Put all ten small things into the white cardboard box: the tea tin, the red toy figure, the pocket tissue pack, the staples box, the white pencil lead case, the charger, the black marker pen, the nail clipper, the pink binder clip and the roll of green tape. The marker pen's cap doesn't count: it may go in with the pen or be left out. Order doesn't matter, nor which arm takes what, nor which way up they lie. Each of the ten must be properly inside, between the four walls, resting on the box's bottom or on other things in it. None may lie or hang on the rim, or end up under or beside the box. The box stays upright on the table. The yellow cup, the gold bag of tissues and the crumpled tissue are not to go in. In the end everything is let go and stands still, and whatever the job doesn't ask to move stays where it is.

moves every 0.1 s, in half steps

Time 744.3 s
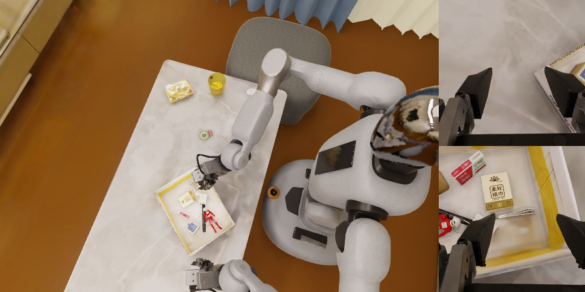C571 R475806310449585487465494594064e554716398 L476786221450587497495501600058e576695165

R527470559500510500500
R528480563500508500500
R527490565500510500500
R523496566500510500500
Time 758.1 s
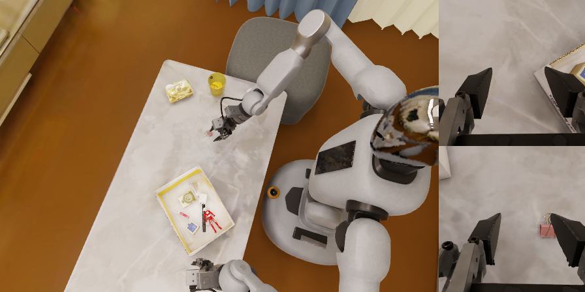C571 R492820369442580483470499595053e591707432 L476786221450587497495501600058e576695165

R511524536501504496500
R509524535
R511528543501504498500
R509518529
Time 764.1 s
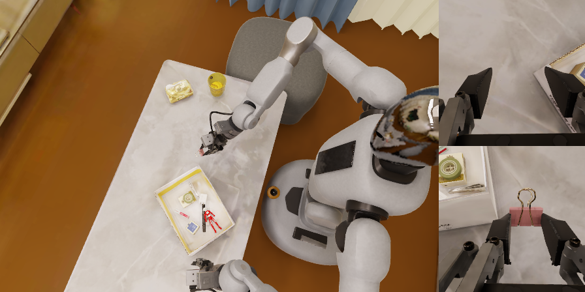C571 R481804343442579477462498592031e578709424 L476786221450587497495501600058e576695165

R479480433499494502490
R476482436
R476488438500496500490
R475492434500494500490
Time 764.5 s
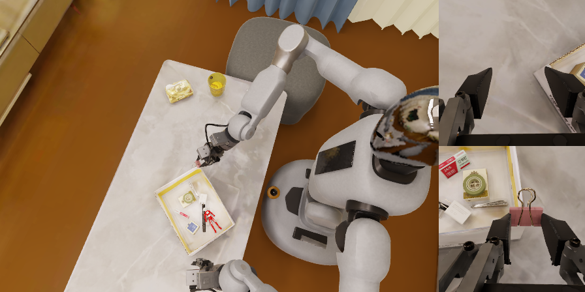C571 R477801328443578474458499591031e569710417 L476786221450587497495501600058e576695165

R472498439500496502490
R473502441500496502490
R473514441498496500490e455500454
R469518444498496500490e456498449
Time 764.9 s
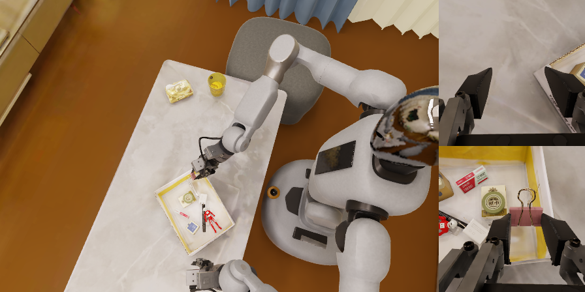C571 R472802314444578472454500589031e560712408 L476786221450587497495501600058e576695165

R469528450502496500490
R467534453501496498490
R470542456500496498490
R470546464500496500490
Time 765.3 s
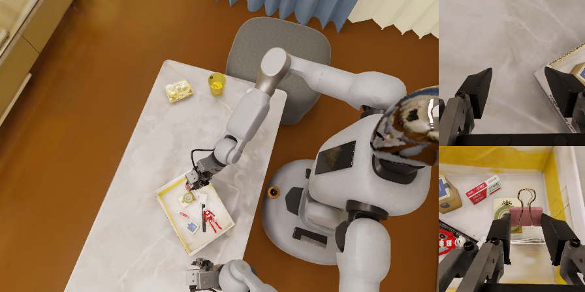C571 R467807304446578469451500587031e554714398 L476786221450587497495501600058e576695165

R470554470
R470556470500496498490
R472556478
R473548490502498500490
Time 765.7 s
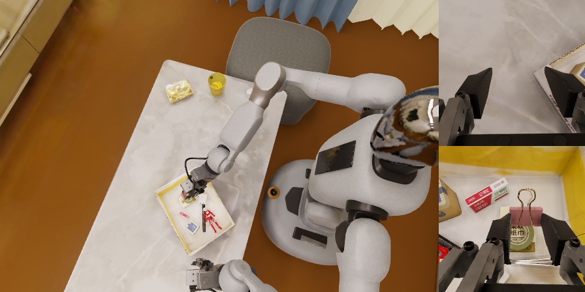C571 R461819296448579467448501585031e550720387 L476786221450587497495501600058e576695165

R480540493
R487522499
R492518500
R492520500
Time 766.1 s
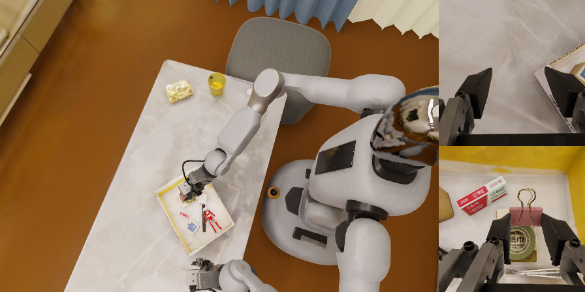C571 R459823295448579467448501585031e549722383 L476786221450587497495501600058e576695165

R493524496500498500490e505522486
R491520498e506522490
R492516500
R491512498
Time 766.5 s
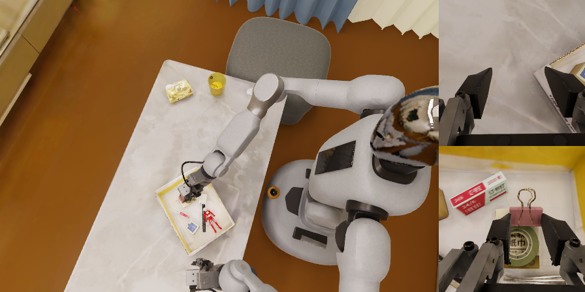C571 R458827294449579467447501585031e550725381 L476786221450587497495501600058e576695165

R493512498
R494510500
R496508501500500500514
R499506502500498500513
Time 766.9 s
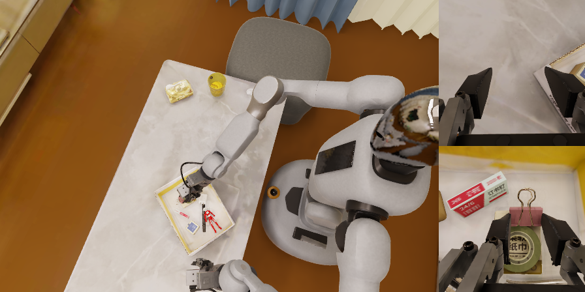C571 R457829294449579466447502585035e550727379 L476786221450587497495501600058e576695165

R499502502500500500511
R499502502
R499500502
hold
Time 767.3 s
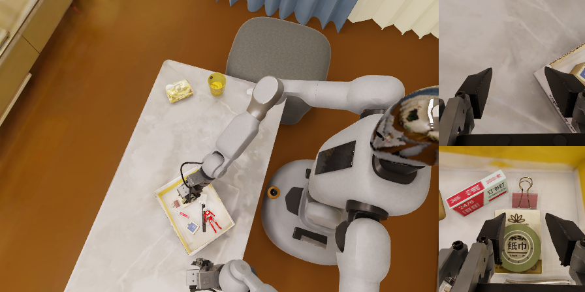C571 R457830294449579467447502585043e550727379 L476786221450587497495501600058e576695165

hold
hold
R506488507
R515476511
R530448521
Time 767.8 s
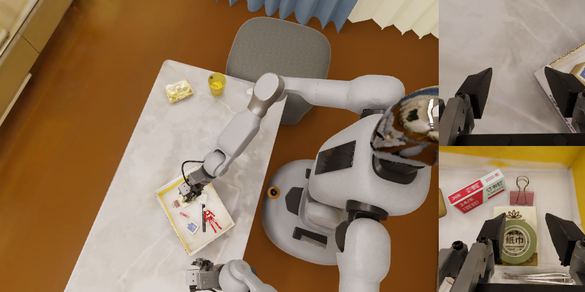C571 R459826296448579467448501585043e551725383 L476786221450587497495501600058e576695165

R545428524
R552414526
R559410522
R555416521
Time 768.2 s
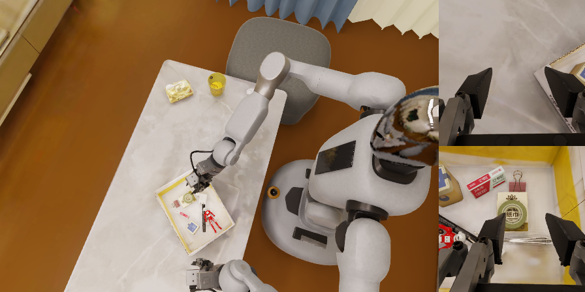C571 R468813303448579468448501585043e554718396 L476786221450587497495501600058e576695165

R550422518
R538442513
R527456510
R516478504e501472512
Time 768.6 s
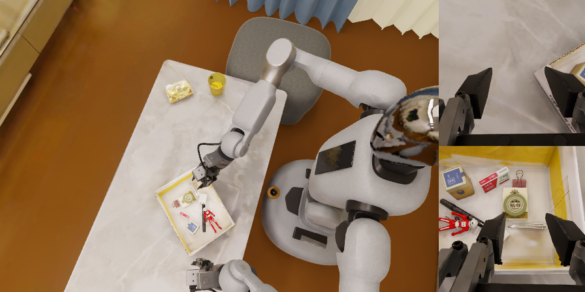C571 R475800306449579467447502585043e558712405 L476786221450587497495501600058e576695165

R506492500e497478503
hold
R505502497
R503500497
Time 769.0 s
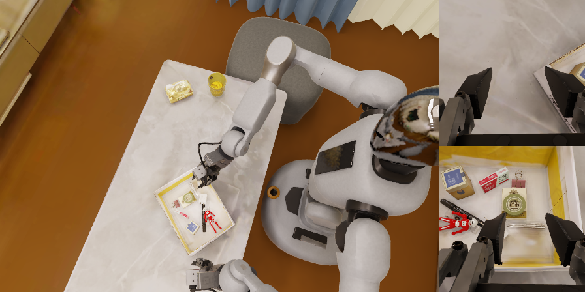C571 R475800307448579467447501585043e558709406 L476786221450587497495501600058e576695165

R503500497
hold
hold
hold
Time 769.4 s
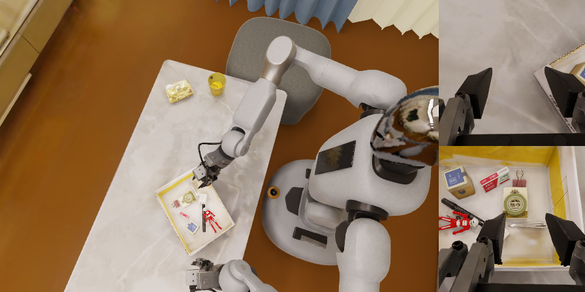C571 R476800306449579467447501585043e558709406 L476786221450587497495501600058e576695165

hold
hold
hold
hold
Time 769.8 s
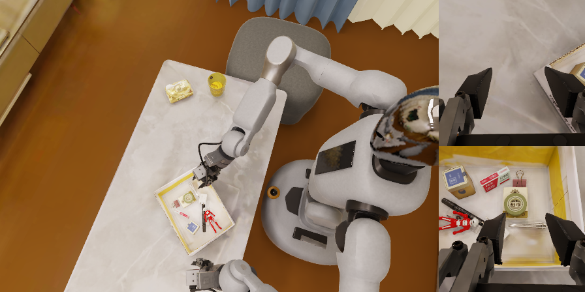C571 R476800306449579467447502585043e558709406 L476786221450587497495501600058e576695165

hold
hold
hold
hold
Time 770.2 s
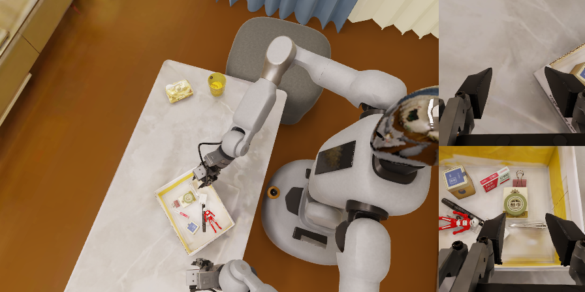C571 R476800306449579467447502585043e558709406 L476786221450587497495501600058e576695165

done
